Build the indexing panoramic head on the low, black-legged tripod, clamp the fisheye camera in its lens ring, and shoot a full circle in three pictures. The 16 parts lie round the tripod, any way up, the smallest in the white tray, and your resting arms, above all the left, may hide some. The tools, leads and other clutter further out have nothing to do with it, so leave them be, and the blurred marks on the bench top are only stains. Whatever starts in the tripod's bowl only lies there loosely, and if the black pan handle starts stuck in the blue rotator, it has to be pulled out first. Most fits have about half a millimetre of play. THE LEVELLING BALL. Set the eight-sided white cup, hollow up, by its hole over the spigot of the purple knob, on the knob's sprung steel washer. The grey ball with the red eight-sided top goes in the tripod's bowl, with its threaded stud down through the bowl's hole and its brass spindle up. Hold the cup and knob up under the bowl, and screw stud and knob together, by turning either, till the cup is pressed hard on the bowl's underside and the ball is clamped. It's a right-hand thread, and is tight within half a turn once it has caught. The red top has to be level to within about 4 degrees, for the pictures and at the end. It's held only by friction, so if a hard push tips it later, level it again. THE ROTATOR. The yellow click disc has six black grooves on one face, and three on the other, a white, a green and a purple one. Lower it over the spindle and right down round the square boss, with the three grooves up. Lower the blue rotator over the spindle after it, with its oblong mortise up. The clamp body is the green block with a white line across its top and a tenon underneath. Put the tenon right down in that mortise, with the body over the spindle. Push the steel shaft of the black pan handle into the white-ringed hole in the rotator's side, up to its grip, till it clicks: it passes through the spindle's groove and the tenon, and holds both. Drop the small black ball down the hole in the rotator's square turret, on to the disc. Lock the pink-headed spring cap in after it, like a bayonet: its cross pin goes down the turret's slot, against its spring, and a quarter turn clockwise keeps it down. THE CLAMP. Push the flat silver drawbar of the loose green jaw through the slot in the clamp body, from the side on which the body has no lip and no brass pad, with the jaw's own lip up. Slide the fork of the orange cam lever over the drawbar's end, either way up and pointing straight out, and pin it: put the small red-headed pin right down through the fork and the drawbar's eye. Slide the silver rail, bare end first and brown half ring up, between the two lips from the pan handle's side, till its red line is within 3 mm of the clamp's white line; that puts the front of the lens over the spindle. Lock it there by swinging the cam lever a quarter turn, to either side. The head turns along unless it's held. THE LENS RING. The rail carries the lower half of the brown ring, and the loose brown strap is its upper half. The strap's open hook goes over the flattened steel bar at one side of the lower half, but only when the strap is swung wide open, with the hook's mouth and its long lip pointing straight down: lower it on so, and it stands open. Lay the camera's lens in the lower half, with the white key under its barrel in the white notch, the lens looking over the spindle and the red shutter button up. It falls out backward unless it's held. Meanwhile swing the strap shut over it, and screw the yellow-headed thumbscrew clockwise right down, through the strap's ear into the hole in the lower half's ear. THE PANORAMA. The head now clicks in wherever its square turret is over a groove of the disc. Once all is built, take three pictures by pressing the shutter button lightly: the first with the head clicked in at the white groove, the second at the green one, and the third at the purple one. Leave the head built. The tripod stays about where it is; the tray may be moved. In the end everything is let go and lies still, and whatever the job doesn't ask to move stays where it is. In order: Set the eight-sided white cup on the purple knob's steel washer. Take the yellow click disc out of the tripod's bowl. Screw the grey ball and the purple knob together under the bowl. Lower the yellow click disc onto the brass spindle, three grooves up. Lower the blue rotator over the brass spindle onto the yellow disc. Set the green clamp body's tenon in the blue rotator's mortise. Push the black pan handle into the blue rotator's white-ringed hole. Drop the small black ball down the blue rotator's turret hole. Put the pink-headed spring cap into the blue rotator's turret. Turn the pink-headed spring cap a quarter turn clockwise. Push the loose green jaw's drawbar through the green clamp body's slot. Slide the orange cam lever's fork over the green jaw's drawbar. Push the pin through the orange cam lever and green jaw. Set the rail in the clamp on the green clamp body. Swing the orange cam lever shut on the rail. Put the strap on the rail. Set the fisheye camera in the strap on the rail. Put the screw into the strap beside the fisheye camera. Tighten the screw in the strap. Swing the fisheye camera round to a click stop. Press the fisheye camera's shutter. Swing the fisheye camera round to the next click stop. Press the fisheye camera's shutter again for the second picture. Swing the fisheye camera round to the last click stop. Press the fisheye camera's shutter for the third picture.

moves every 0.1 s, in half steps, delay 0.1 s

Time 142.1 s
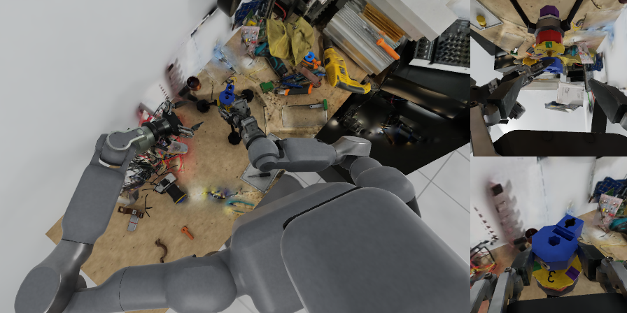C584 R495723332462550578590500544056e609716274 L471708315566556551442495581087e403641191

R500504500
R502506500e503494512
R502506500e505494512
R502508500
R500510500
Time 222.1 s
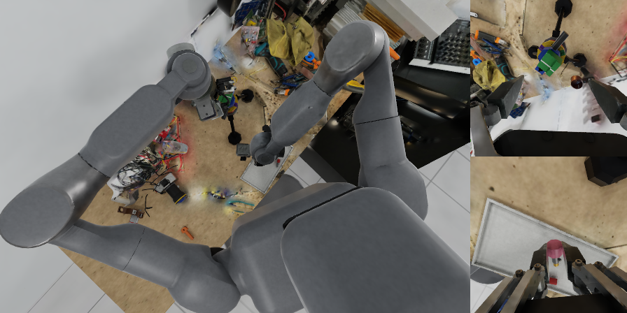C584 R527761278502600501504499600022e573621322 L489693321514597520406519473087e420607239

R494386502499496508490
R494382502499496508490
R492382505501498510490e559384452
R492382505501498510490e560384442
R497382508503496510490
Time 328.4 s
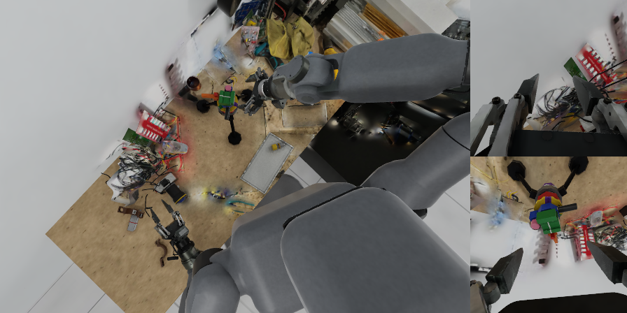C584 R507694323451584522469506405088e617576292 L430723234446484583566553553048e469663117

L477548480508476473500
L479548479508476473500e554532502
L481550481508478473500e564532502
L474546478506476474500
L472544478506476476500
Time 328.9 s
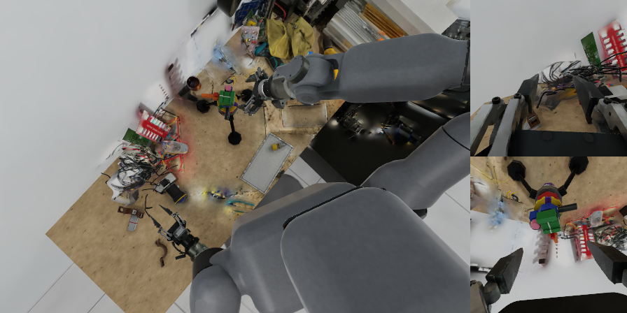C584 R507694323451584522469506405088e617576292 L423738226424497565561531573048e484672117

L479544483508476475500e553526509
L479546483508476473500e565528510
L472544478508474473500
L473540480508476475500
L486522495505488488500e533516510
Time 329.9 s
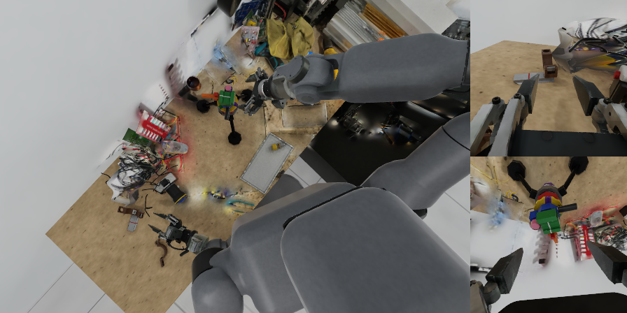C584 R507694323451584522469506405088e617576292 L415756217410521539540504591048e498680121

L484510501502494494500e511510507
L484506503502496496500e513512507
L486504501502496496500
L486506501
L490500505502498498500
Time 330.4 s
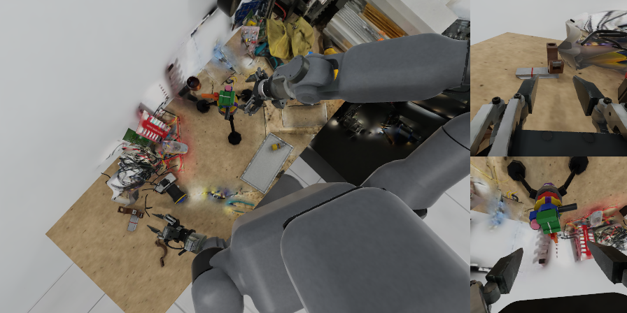C584 R507694323451584522469506405088e617576292 L412759216410525535537502593048e499682122

L488500505
L486500507
L486500507
L490500505
L494500504
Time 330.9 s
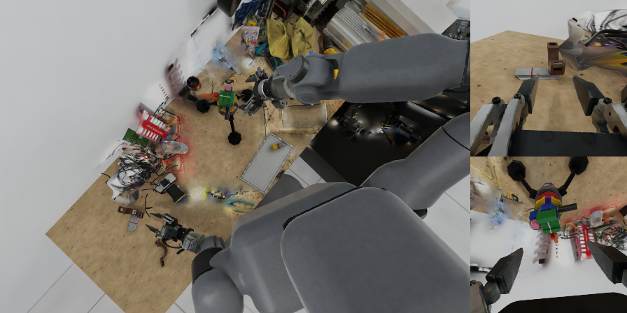C584 R507694323451584522469506405088e617576292 L410760217410526534536501593048e498683123

L496498504
L496498502
L496498502
L496498502
L496498502
L496498502
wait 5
L494502504500496500500
L489504509500492500500
L479506513500490500500
L477508514500490500500
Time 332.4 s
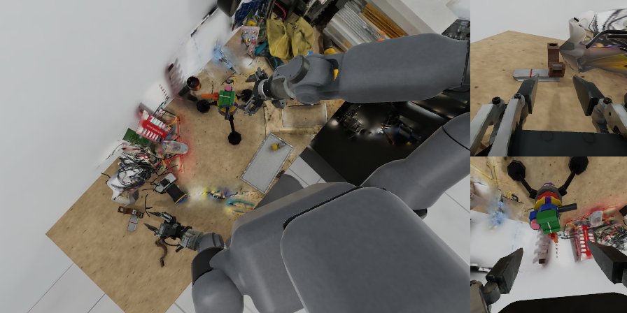C584 R507694323451584522469506405088e617576292 L407761219409526531533502595048e498686125

L477506512500492502500
L488504505
L488504503
L488504501e482506503
L486504503e480506503
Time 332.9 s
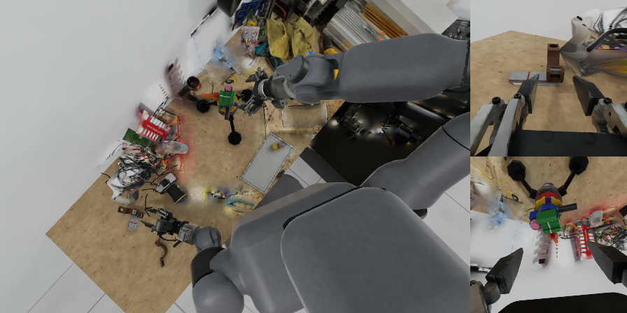C584 R507694323451584522469506405088e617576292 L403762221407525528529502596048e497691128

L490504505500498500500
L492504505
L496504502
L496504500
L494502500
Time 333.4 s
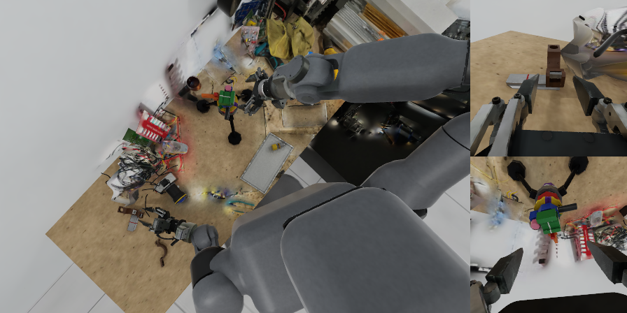C584 R507694323451584522469506405088e617576292 L401762221407525527528502596048e495693129

L494500500
hold
hold
hold
L500500500500500500460
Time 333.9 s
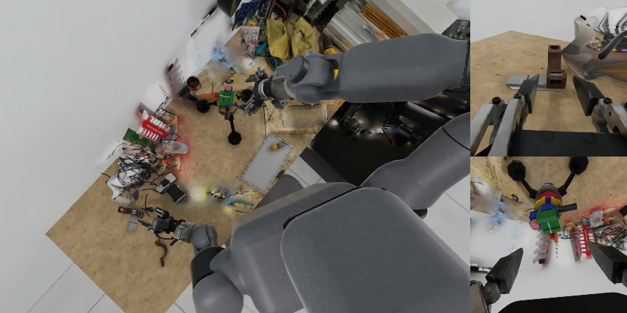C584 R507694323451584522469506405088e617576292 L400762222407525527528502596048e494693129

L500500500500500500460
L500500500500500500461
L500500500500500500476
L500500500500500500476
L500500500500500500476
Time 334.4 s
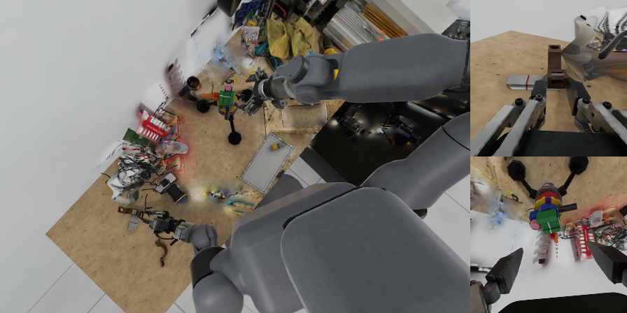C584 R507694323451584522469506405088e617576292 L400762221407525527528502596024e494692129

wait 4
L502490500
L502480498498502502490
L502470498498502504490
L500468496496502506490
L500468498496502504490
L500470496498502504490
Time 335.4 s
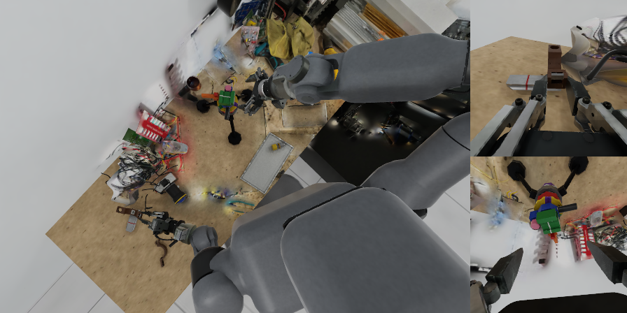C584 R507694323451584522469506405088e617576292 L401757221407524528530505595024e494690127

L502478498
L502490496
L500494498
L500496498
L500496498
L500496498
L500496498
L500496498
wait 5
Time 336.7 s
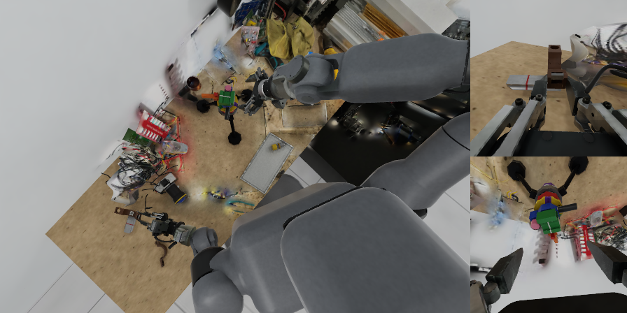C584 R507694323451584522469506405088e617576292 L401755221407523529530505595024e494689126

L500500506500502500490
L503502510
L505502512498504500490
L505506514
L507508516498504498490
L507506516
L505504512
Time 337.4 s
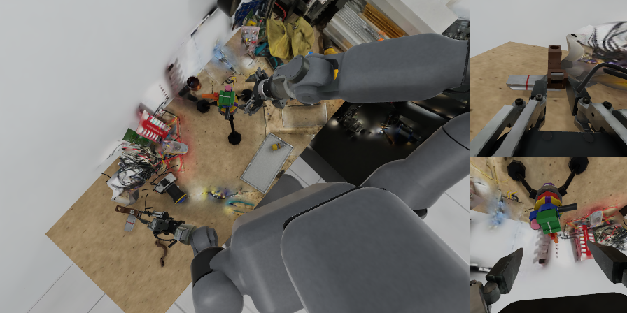C584 R507694323451584522469506405088e617576292 L402755223407523530532506594024e494689126

L503502508
L502502506
L502502506
L502502506
L502502506
L502502504
hold
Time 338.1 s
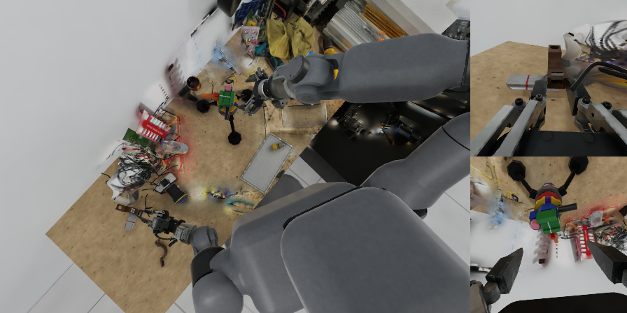C584 R507694323451584522469506405088e617576292 L402755224408523530533506594024e493689126

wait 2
L498502500504510504490
L496504498508518505490
L495510486502510504490
L495508486e506496498
L498500494
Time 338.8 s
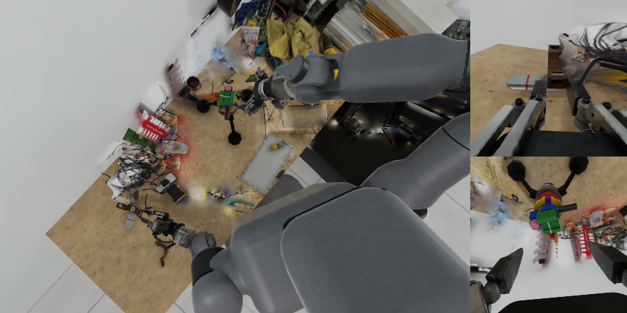C584 R507694323451584522469506405088e617576292 L402756224410520539540504591024e491687125

L498500496
L498500496
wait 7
L499498490
L501496482
L499492462
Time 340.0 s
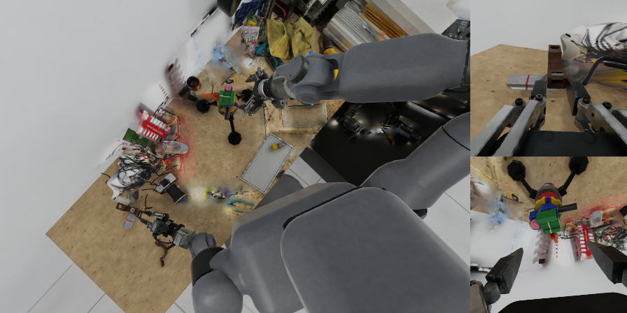C584 R507694323451584522469506405088e617576292 L401756222410519538540504592024e492685124

L501488452
L499474450e518452475
L499464460e520450477
R500500500500500500460 L498446472
R500500500500500500460 L499436486
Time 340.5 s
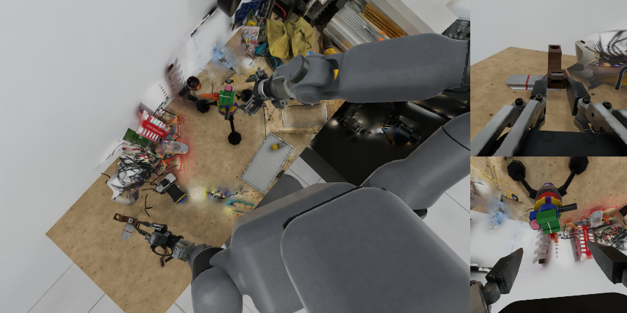C584 R507694323451584522469506405084e617576292 L401750212410520538540504592024e494676119

R500500500500500500460 L506426504502506500490
R500500500500500500480 L515426511504510500490
R500500500500500500492 L515452511502508500490
L521458519502512500490e509460489
L532450528502520502490e509450487
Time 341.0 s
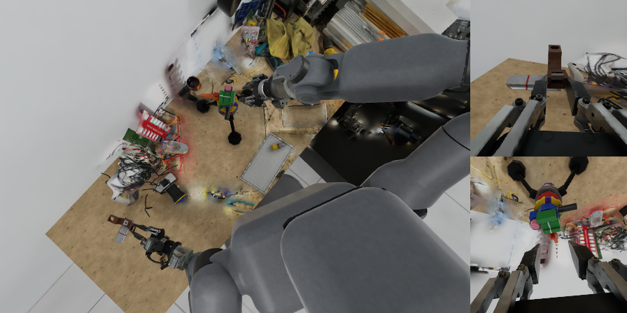C584 R507694323451584522469506405041e617576292 L404735214412519544545503589024e494663114

L536444528504520502490
L536446530504522502490
L538446534504524502490
L540446533502524502490e510446493
L544448535502524502490e516450497
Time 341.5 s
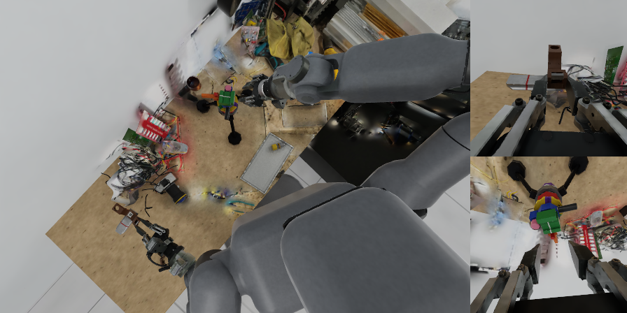C584 R507694323451584522469506405041e617576292 L413722222423516561562502578024e492649112

L542450535504524502490
L538456534504524502490
R500498498500496500500 L540460535504526502490e500464500
R498496496500492498500 L547462539504528502490e508468501
R498496496500494498500 L536466530504522502490
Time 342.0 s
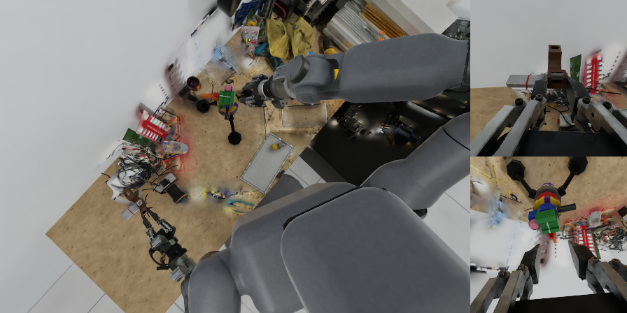C584 R507694323450584521471506405041e617576292 L425712231439512578579501562024e492639111

R495490492500486500500 L538468534504524500490
R493486484500476500500 L547468539504528500490e492478501
R493486490500482500500 L538472534502524502490e514492501
R491484489500480500500 L536478532502522502490
R489482481498472498500 L547480541504530500490
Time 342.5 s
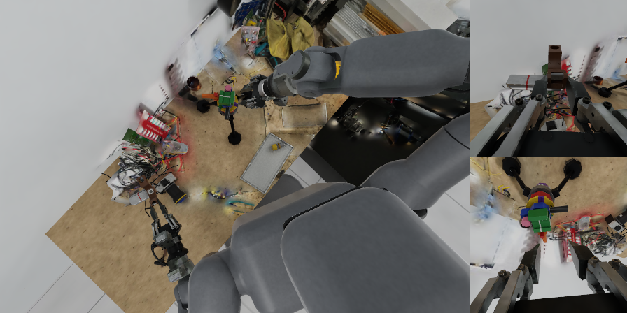C584 R506692319449585512486506401041e618576292 L435704240458509590591501542024e491634111

R491484491498480500500 L536484532504522500490e496508500
R489484491500478500500 L536486530502522502490e508520499
R489486479498470498500e486492499 L543484539504528502490
R489488489500480500500e486492497 L532486532504522500490
R491488491500480498500 L532490532504524500490e490530499
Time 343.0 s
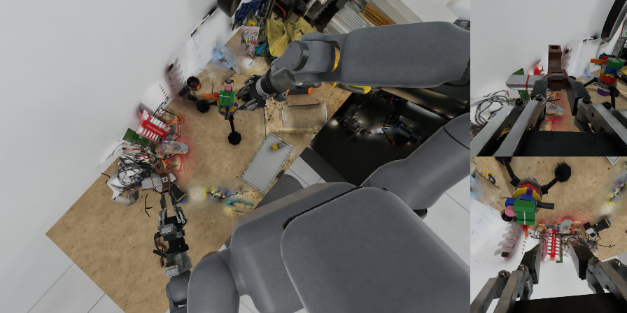C584 R504688314448585498510504401041e617576292 L447701249482507598598500518024e485636111

R493486478498470498500 L547490541504532500490e484542501
R489488489500480500500 L526488528504520502490
R491488489500478498500 L530494530502522502490
R490486477498468498500 L547498539502532500490e454544507
R485480479498464498500 L555494548504538500490e441558514
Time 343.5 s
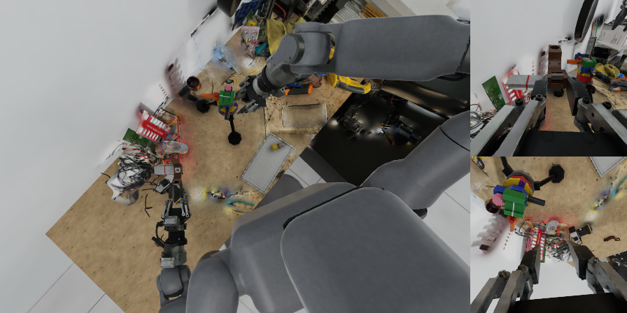C584 R503685308452586485534502406041e613575293 L459700258508506600600500492024e475643113

R486482477498464498500 L549492549506536500490
R484482477500466498500 L553492549506538500490
R484482475500464498500 L555492546504538500490
R484482475498464498500 L555492546502536498490e407544546
R487484479498466500500 L551492543502534498490e413542550
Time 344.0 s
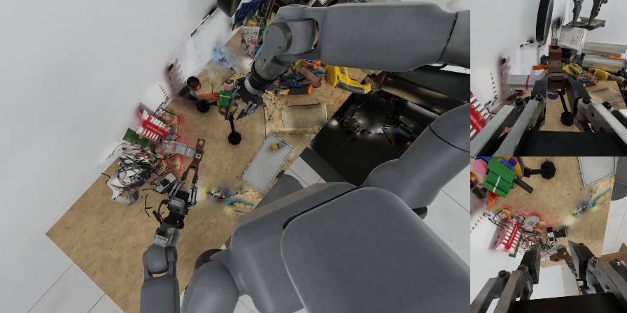C584 R500681302460587470560500420041e606575295 L471698268537503593593501463024e457653119

R489490489500478500500 L530492528504522500490
R489494489500484498500 L524496522502518500490
R491498485500484498500 L528496522502520498490
R491500485500484500500 L528494522502520498490
R493500490498490500500 L519498517500512498490
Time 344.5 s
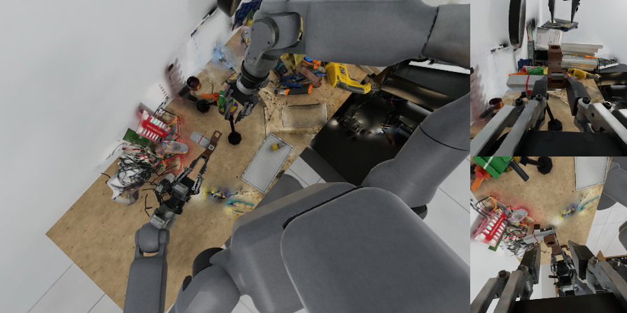C584 R498679298467587463574499433041e600575297 L480697275556501583583502444024e440659129

R493506490498494500500 L513498511500508498490e481512519
R491512491500494500500 L511498509500506498490e489514513
R491512491 L509498509500506498490
R493510490500496500500 L509498507
R495508492 L504498504500504500490
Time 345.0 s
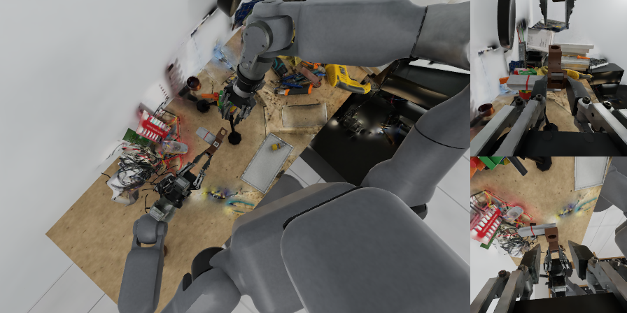C584 R497680296469587460578499437041e597576298 L483697277562500579579502438024e435661134

R496510494 L502500502
R496512494
R495512492
R498508494 Le508510497
R498504496 Le508510497
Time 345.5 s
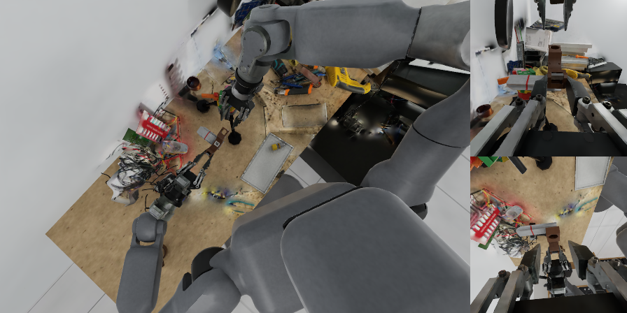C584 R496682295469586460578499438041e596576299 L483697278563501578578502437024e433661135

hold
hold
hold
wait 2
R498506498
R496514494
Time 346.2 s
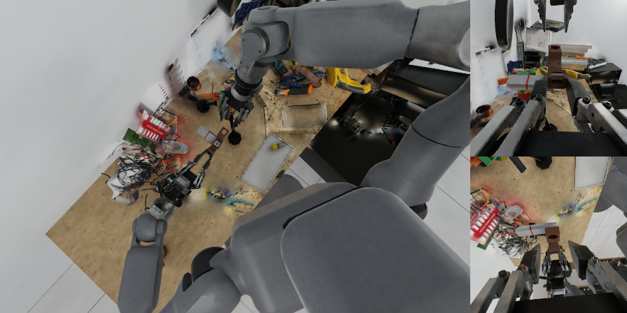C584 R496683295469586460578499438041e595577299 L483697278563500578578502437024e434662135

R493524486
R491528485
R493528484498500500500
R495522488
R497518490
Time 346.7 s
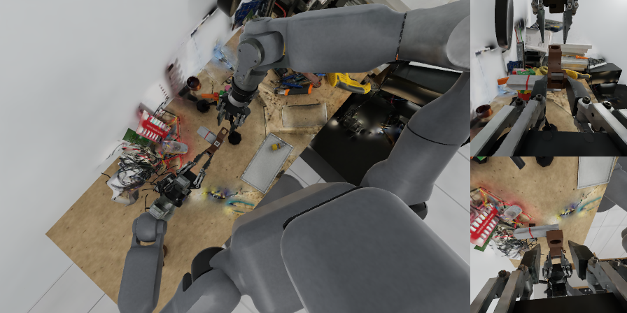C584 R494688292469586460578499438041e593578301 L483697278563500578578502437024e434662135

R497514492
R497514492
R497512492e503512512
R498508494e505512512
R496506494
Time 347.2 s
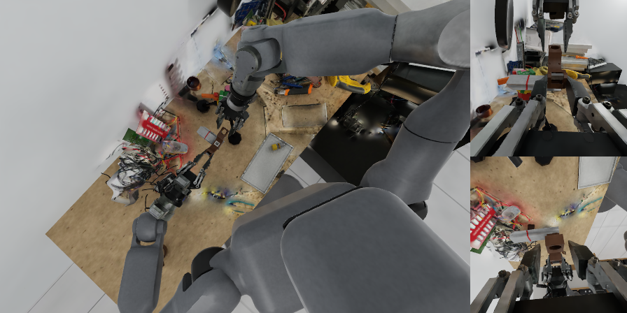C584 R493692290469586460578499438041e592580302 L483697278563500578578502437024e434662135

R496508496
R500506498
R502504498
hold
hold
